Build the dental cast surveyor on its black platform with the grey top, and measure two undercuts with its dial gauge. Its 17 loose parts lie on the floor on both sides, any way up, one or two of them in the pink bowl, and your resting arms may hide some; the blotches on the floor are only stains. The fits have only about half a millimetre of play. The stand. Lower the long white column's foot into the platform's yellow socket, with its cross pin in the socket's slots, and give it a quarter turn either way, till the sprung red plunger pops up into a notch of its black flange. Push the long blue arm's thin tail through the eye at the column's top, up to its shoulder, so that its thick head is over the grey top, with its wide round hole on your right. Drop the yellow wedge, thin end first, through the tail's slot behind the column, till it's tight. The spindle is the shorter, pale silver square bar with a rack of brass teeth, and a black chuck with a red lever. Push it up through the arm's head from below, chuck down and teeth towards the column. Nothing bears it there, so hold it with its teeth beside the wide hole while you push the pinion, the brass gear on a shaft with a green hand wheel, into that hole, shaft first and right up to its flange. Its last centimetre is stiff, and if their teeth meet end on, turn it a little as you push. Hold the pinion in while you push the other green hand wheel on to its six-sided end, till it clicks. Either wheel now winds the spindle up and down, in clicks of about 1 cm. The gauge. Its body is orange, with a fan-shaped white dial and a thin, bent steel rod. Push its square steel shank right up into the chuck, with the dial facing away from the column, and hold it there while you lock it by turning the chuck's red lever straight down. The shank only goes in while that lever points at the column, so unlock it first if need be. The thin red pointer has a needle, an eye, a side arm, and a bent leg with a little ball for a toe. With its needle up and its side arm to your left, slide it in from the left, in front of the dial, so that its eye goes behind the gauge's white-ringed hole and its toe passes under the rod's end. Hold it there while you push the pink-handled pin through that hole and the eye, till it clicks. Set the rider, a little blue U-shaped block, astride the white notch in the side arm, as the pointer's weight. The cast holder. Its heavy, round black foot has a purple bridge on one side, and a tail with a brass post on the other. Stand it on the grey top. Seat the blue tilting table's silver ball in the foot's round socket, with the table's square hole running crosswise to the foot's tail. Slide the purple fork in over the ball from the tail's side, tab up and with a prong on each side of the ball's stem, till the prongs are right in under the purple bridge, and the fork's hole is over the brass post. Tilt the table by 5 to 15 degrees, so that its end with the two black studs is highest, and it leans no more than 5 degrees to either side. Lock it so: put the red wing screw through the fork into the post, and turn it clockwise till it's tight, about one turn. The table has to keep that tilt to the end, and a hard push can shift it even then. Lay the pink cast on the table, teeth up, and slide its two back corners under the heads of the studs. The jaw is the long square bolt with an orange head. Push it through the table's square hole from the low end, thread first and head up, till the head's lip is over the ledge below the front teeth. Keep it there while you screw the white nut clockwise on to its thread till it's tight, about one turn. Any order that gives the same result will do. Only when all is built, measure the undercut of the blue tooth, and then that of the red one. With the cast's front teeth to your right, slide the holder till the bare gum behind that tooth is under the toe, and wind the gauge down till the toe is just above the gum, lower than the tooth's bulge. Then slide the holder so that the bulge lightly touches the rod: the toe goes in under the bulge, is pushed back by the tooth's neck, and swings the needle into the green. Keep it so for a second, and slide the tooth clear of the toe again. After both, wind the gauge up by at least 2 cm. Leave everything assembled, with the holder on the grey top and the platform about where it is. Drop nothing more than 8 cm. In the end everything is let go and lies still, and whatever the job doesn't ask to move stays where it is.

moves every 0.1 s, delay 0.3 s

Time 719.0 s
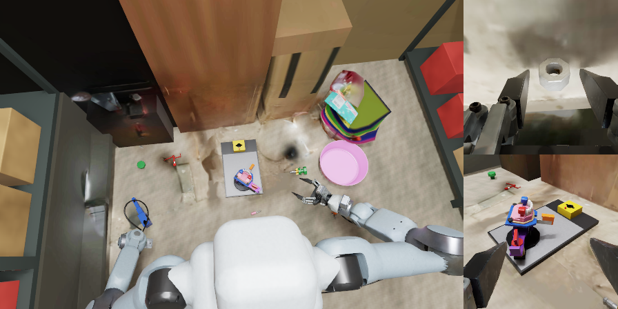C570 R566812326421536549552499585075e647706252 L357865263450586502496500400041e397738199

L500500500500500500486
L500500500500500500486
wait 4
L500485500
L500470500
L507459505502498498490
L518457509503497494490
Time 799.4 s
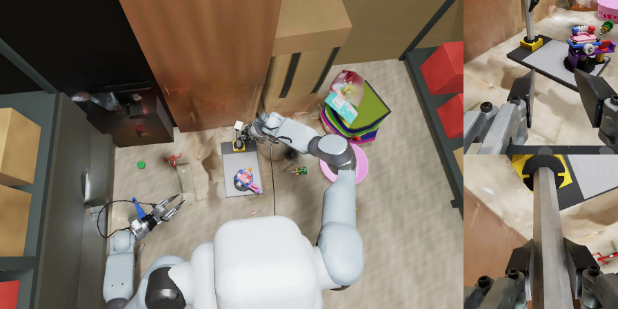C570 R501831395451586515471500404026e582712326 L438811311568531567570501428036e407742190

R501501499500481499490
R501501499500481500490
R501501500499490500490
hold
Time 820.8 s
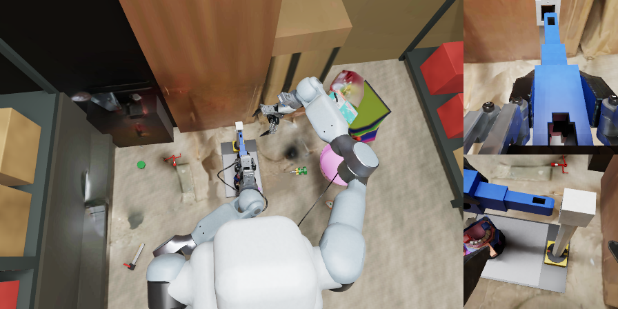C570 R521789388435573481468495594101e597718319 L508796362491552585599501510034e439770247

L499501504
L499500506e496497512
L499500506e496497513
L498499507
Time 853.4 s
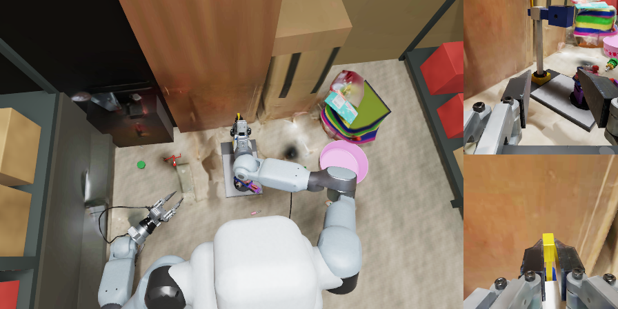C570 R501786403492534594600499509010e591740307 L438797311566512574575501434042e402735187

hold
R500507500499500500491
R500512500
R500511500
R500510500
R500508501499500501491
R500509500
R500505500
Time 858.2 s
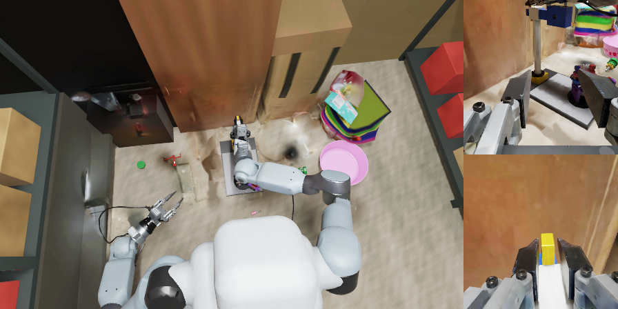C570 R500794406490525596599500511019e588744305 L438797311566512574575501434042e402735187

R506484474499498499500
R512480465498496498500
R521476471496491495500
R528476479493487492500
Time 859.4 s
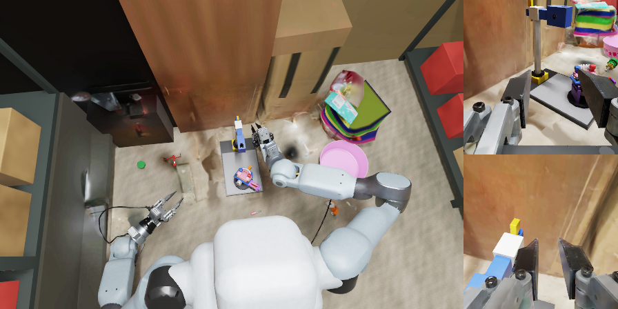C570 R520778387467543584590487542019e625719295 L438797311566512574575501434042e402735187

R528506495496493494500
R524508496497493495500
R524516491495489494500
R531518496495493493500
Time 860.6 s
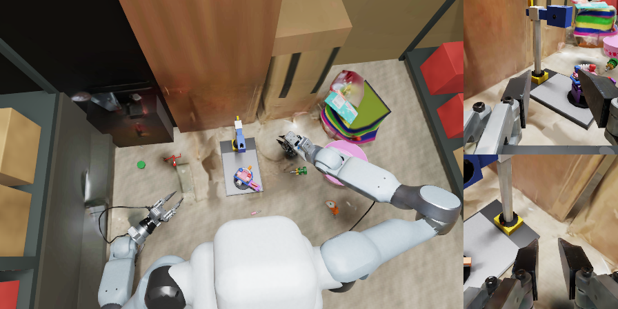C570 R548794376451567556560480577019e642700279 L438797311566512574575501434042e402735187

R527528495496491494500
R517517498497495496500
R516516499497496496500
R519522495496493495500
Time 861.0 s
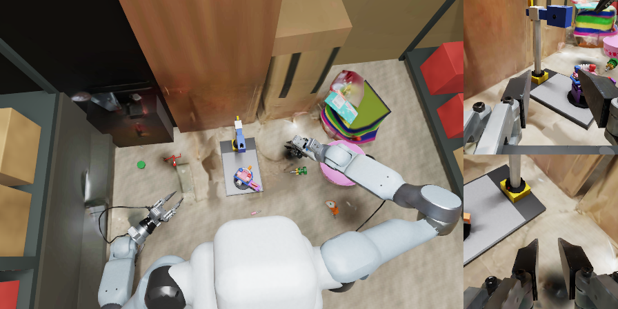C570 R558805372450575544548481586019e642699279 L438797311566512574575501434042e402735187

R525528493496492494500
R517517498498495497500
R516517498497495497500
R520523495496493495500
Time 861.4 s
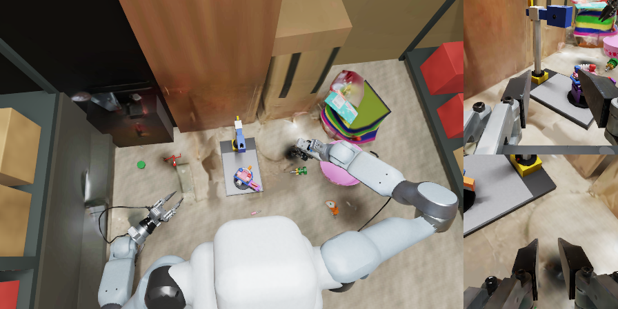C570 R565813369451580535538483591019e641700281 L438797311566512574575501434042e402735187

R526528494496492494500
R517517497498495496500
R517518497497496496500
R519524493496492495500
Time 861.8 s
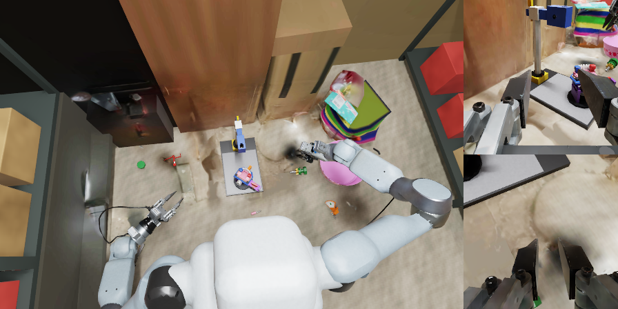C570 R572822367453584526527485595019e639702284 L438797311566512574575501434042e402735187

R525529493495491494500e488505518
R518518496497496496500e492502512
R519517498497496496500
R521522496496492495500
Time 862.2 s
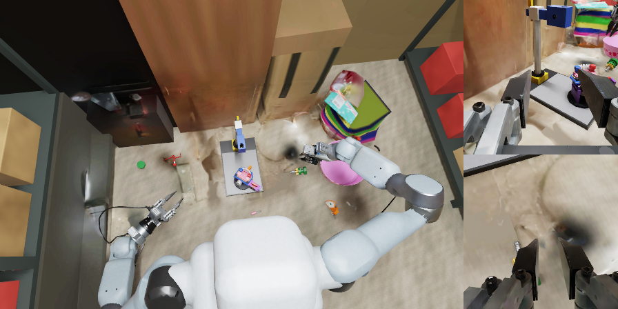C570 R579830364456588517516489598019e636704288 L438797311566512574575501434042e402735187

R524526494496492494500
R518518496498496496500
R515515496498497497500
R513515496497496497500
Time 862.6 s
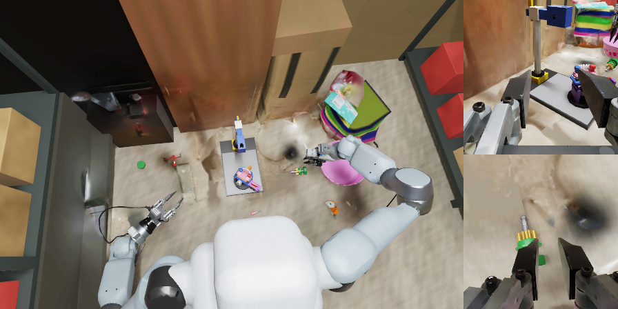C570 R586838362460591509506493600019e632706294 L438797311566512574575501434042e402735187

R512514496497496497500
R511511497498497497500
R510509497499497497500
R507508497499498498500
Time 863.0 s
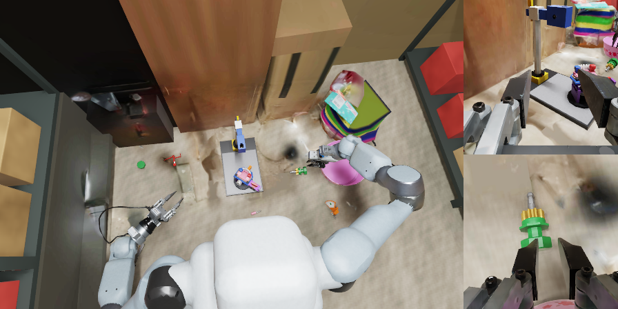C570 R591845361463593503499496600019e629709297 L438797311566512574575501434042e402735187

R506507498499498499500
R506507498499498499500
R506507498499498498500
R506506498
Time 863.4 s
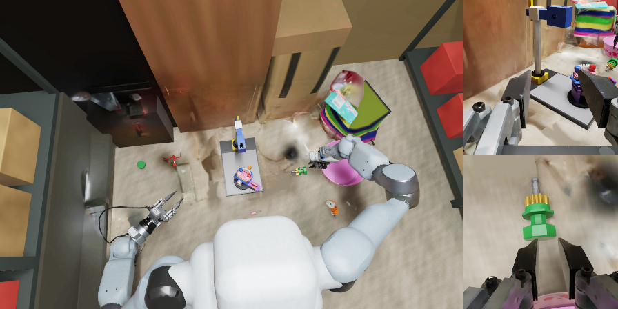C570 R594848360466594500495498600019e627711299 L438797311566512574575501434042e402735187

R503504499
R503502499
hold
hold
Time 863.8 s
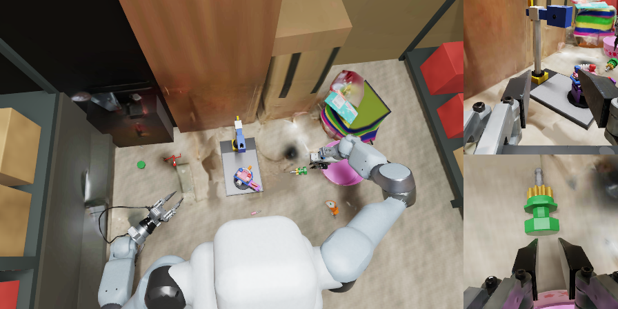C570 R596850359467594499493499600019e625712300 L438797311566512574575501434042e402735187

hold
R497508498499499500540
R494517496499499500540
R493521496499499500533
R496519497500500500514
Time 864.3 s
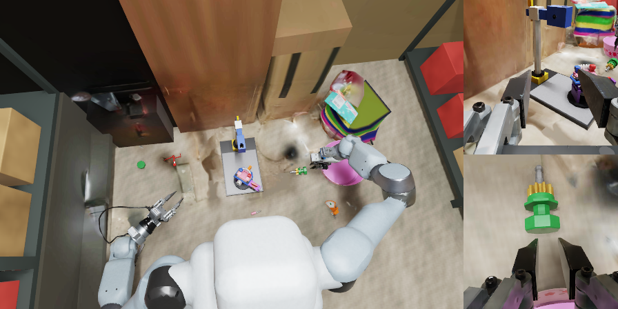C570 R597851359467595499493499600024e625713300 L438797311566512574575501434042e402735187

R497515500500500499505
R497513500
R496510501
R499508500
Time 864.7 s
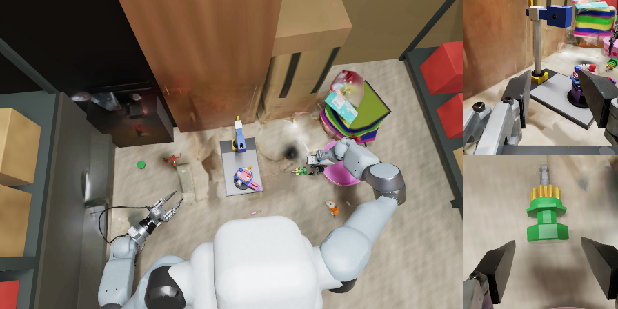C570 R594858358467595497491500600061e620718302 L438797311566512574575501434042e402735187

R499507501
R497507501
R497507501
R498506501
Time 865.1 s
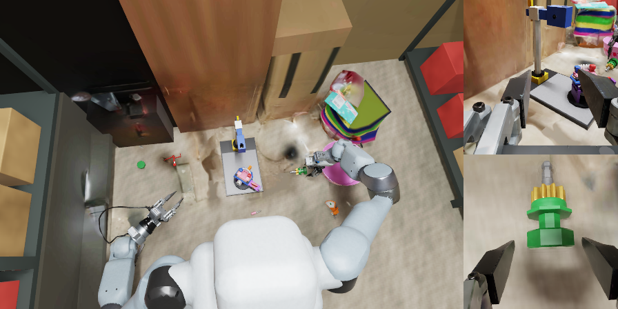C570 R593862357468595497491500600062e617722303 L438797311566512574575501434042e402735187

R499503502
R499501502
R499500503
R498500502
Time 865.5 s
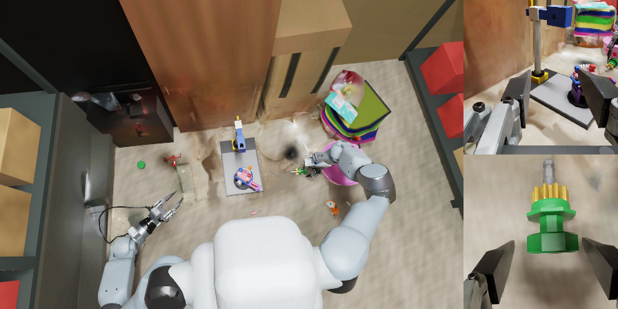C570 R592865357468595497491501600062e616723303 L438797311566512574575501434042e402735187

R498499502
R499499502
R499499502
R499499502
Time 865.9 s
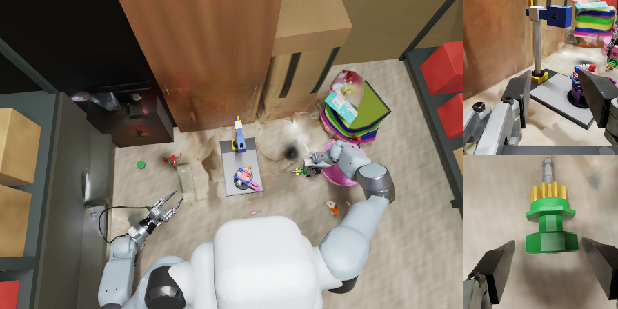C570 R592865357468595497491500600062e615724303 L438797311566512574575501434042e402735187

R499499502
R499499502
R500499502
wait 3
R500499501500501501466
R500500501500501500466
R502501500500500500475
R502501499500500500488
R502501499500500500487
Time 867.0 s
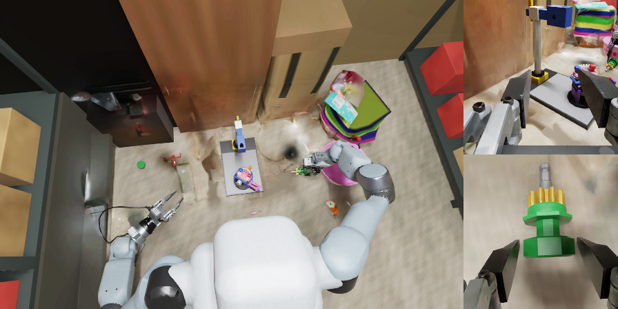C570 R591864358467594497492500600047e615724303 L438797311566512574575501434042e402735187

R501501499500500499487
hold
hold
hold
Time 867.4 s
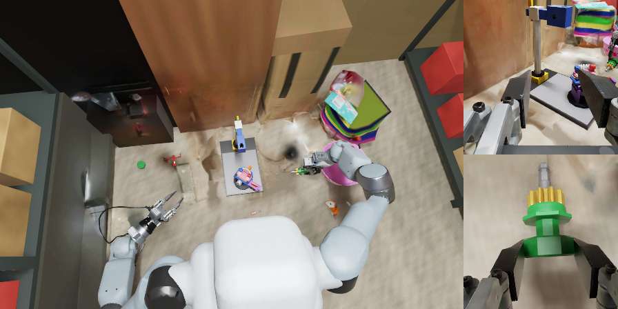C570 R592864358467594497492500600042e615724303 L438797311566512574575501434042e402735187

hold
R501491499 L514496505499502497500
R501481499 L527492510499504494500
R500475501 L535488513499505492500
R498483501 L523492508499503495500e511513502
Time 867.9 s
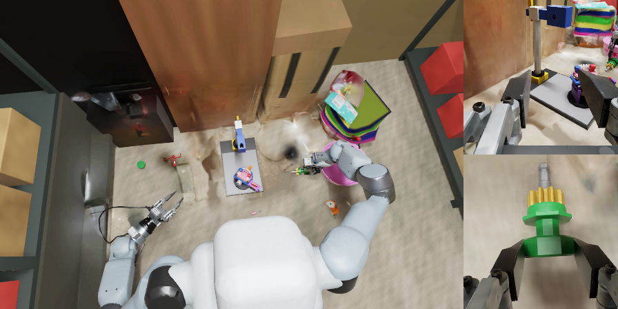C570 R592864358468595497492500600042e616723303 L438797311566512574575500434042e403735188

R498479498500500504490 L523491508499503495500e512514502
R501471495499500505490 L527490512499503494500
R506464498500501506490 L534486514500504493500
R500475502501501505490 L523491508500503495500
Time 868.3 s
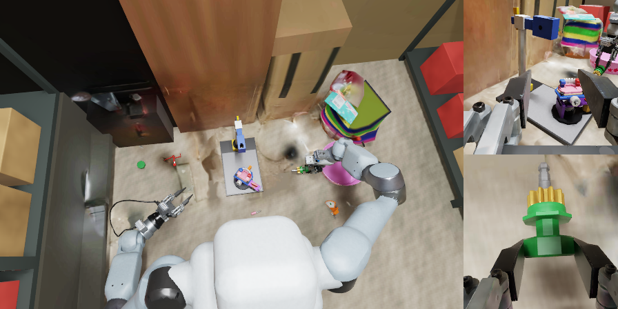C570 R592857357467594498492500600042e622717301 L449794314571508570571492430042e405739190

R500480499501501507490 L523492508499503495500
R502478494500502511490 L528491511498503494500
R510476493500503512490 L535487513499504493500
R509486495500502507490 L522491509499503495500
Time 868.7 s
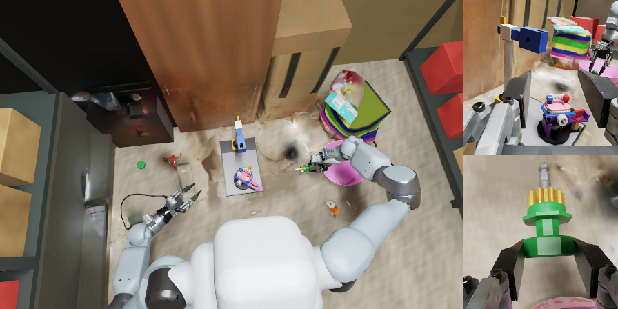C570 R593846356460592498493499600042e628711297 L459791318574504567567486427042e407744193

R506486496500502507490 L522491510499503495500
R503480494500502510490 L528491511499504494500
R510478493500503511490 L535488513499504492500
R509487495500503507490 L522492508499503495500
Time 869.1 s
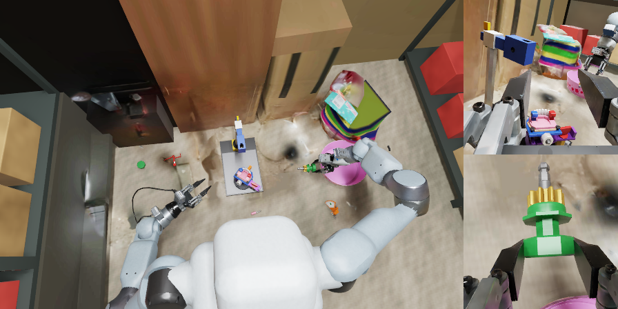C570 R595838354448585499496499600042e632709292 L469787323577499564562479425042e409748197

R505488496500503507490 L522493508499503496500e502507513
R500482493500503510490 L528491511498504494500
R505480492501504511490 L534489513498504493500
R505487494501503506490 L522493508499503495500
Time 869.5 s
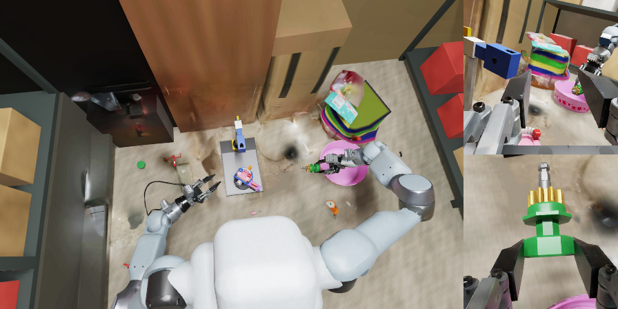C570 R597831351437577501500499600042e635708289 L480784327580494560556473422042e412753202

R503489493500504506490 L522494507499503496500
R496482493501505510490 L529495508497504495500
R499482489501505511490 L536492508497505494500
R500489492500503507490e505505485 L522495506498503496500
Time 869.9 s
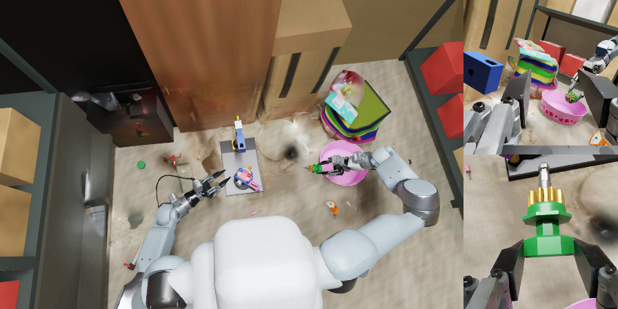C570 R597825349428569505506498600042e637708285 L490780330582489556550467420042e415757208

R497490492500503506490e506504484 L523497503497504497500
R494483494502506509490 L530499500495506497500
R494481489502506511490 L538497499495507496500
R496489491501504507490 L524499500497504498500
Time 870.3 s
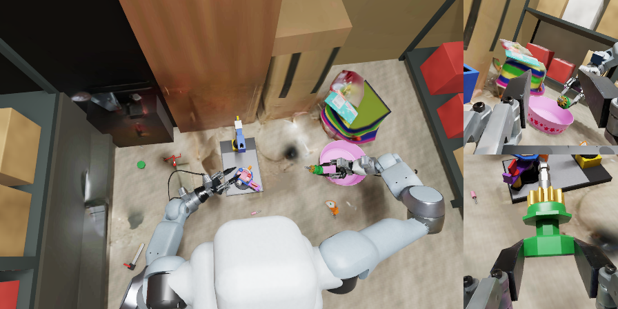C570 R596818346419558511513499599042e640708279 L502778333585486551542460419042e420762214

R493491490501504506490 L523502497496505499500e500502511
R489486491502506508490 L529505492494507500500e500502513
R488484486501507509490 L536504489494509500500
R491490490501504506490e505499483 L523502493496506500500
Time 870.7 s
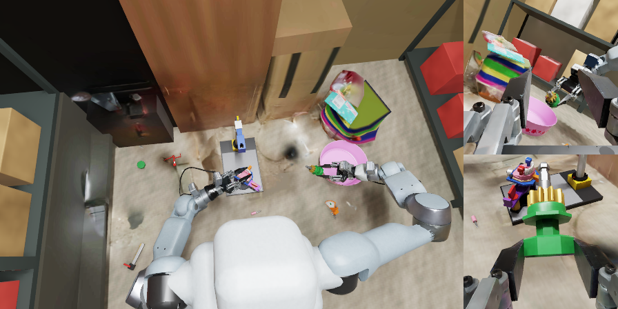C570 R594813343415549518520498598042e642708274 L513778332588486546535454418042e423764218

R489490491502505506490 L521503492496505501500
R484486491502508508490 L526508487494507502500
R481485485502509509490 L533507482493509502500
R486491489502505506490 L521504489495506501500
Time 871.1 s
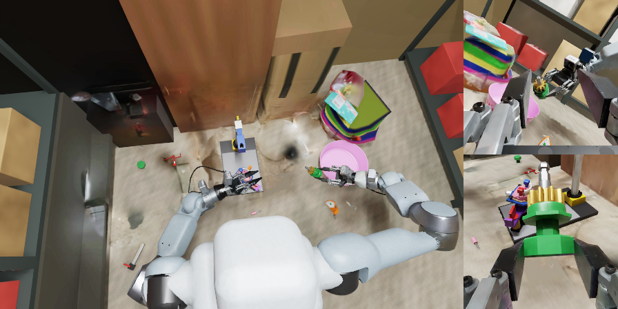C570 R590809339412540526528499596042e644706267 L523779329592489538527448419042e423765222

R483491488502506505490 L520505488495506502500
R477488489503509506490 L525510483493508503500
R469487481503509507490 L530510480493509503500
R467488482503510507490 L524512480493509504500
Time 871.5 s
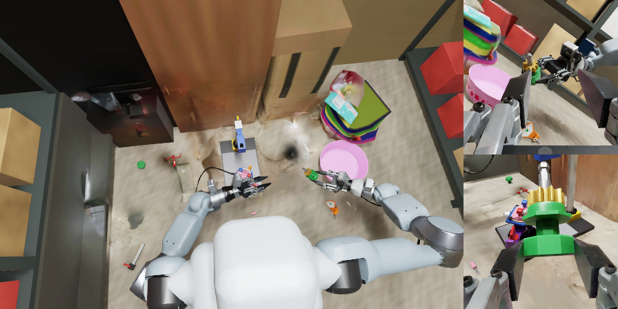C570 R584805335413531537539499592042e646708256 L533782323595495529521441422042e425766224

R466488482503511507490 L519516480493509505500
R466488481504511507490e492514457 L517517480492508506500
R479491488502506505490e492513467 L510510488495504504500
R493495496500502502490 L505513486496505505500
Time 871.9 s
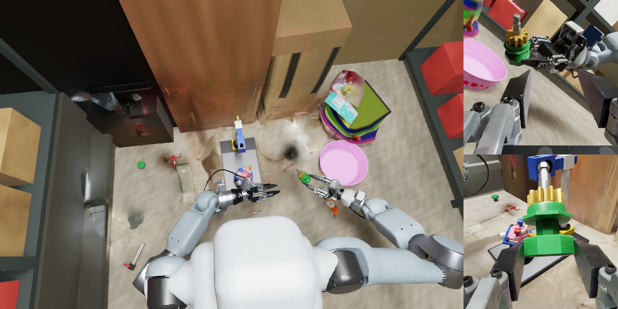C570 R573801330417523551552498586042e646709243 L543787316599502517514434426042e426767228

R501496504 L502522479493508509500e487495512
R499498501e494510485 L501520481494507508500e486495513
Re491513480 L495520483495505508500
R501497501 L490524481494505509500
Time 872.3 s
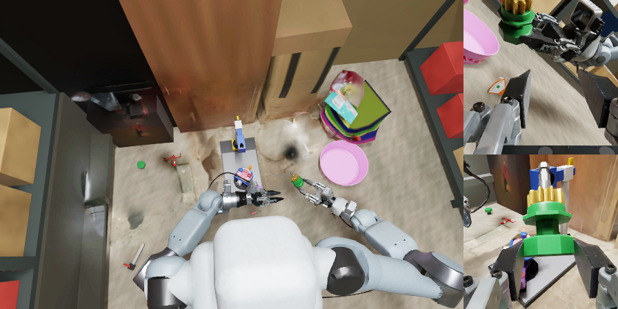C570 R566799326420518557558499581042e644713232 L547793309599512508514428432042e425767230

R501497502 L487525481495505510500e480491510
R499498500e491512485 L484524483496505510500e477488512
Re488516480 L481524482496505510500
R501497502 L480524483495504510500
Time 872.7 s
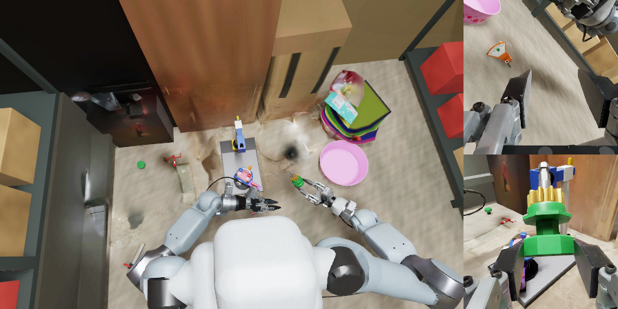C570 R566799326420518557558499581042e642717227 L544803301597524498518424437042e419764233

R501497502 L488515489497502506500e484490510
Re489513486 L487515490498503507500e482488514
Re486516482 L482521485497505510500
R501497502 L479524484496504510500
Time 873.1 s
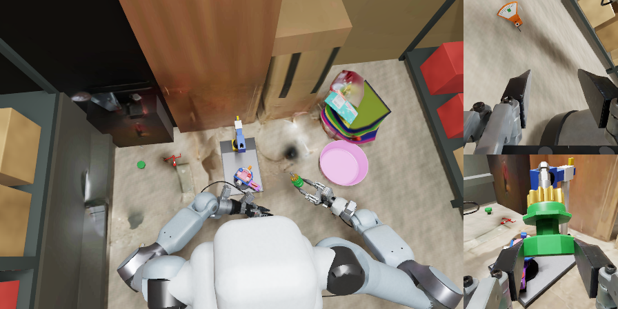C570 R566799326420518557558499581042e639720222 L537812295593537491525423441042e412760236

R501497502 L487515490498502506500e487489513
Re490511490 L486516490497502507500e485487517
Re487514487 L480522486497504509500
R501497502 L478525483496505510500
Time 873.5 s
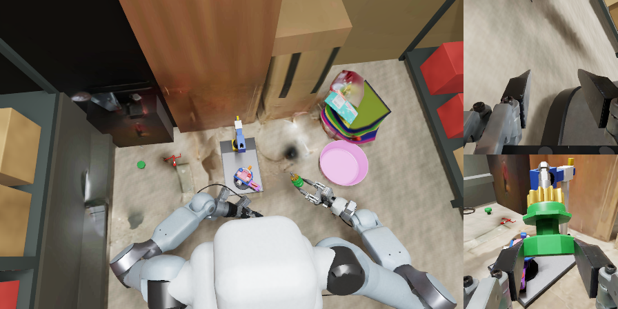C570 R566799326420518557558499581042e635724218 L531819290587547485531424444042e407756240

R501497502 L486517489497503507500e491490514
L484515492497502507500e489487517
Re489511491 L476520488497503510500
Re486514489 L473523485496503511500
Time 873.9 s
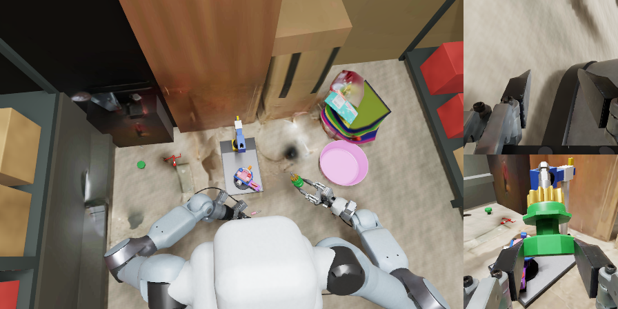C570 R566799326420518557558499581042e632727214 L524827284580555478537425446042e402752244

R501497503 L483514490498502507500
R501497503 L480512492498503507500e490484520
R500498501 L473513489496502509500e487478525
Re491509494 L466516489497503511500
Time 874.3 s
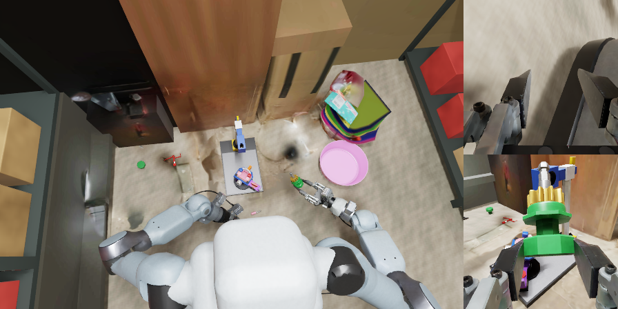C570 R566799325420518557558499581042e629730212 L516834280572563473545427448042e397747251

Re489511493 L478510492499502507500
R500498503 L479505494498501507500e492483516
R501498503 L471505492497501509500e490476521
L462508493498502510500
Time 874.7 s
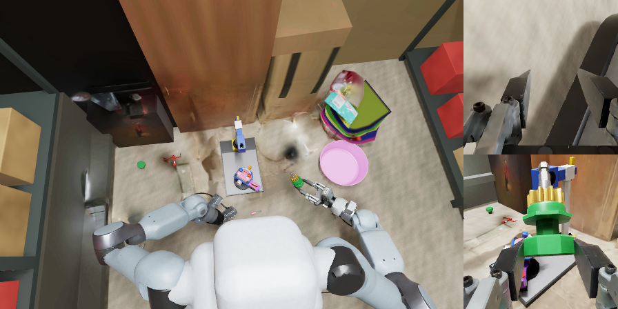C570 R566799325420519557558499582042e628732211 L506840276564570468552431450042e393740258

Re493506496 L477504495499502506500
Re491508495 L477501496499501506500e494482513
R501499502 L471499496498500508500e491476515
R501499502 L463501497499500509500
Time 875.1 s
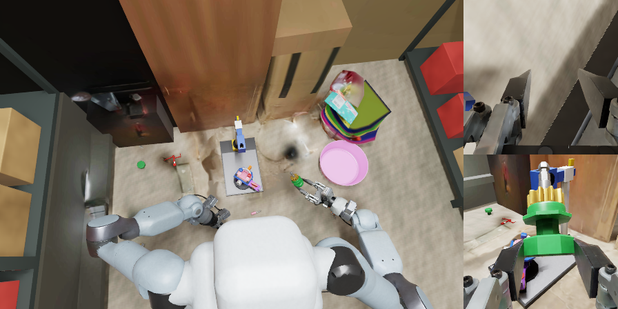C570 R566799326420518557558499582042e626733210 L495842273555576465559435452042e389732263

L476500498499501506500
L482499498499500504500e497484511
Re493506496 L482498499499500504500
Re492507496 L480499499499500505500
